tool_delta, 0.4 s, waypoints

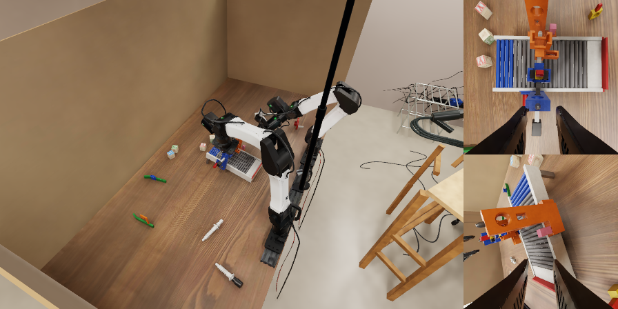R 124 921 1018, -76 56 -32, 43 82 39, 27. L -20 857 869, 10 88 46, 86 15 -49, 29. Camera 1046, 0 72 70, 100 0 0

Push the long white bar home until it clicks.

R499506495502497499499 L469488469503504509509
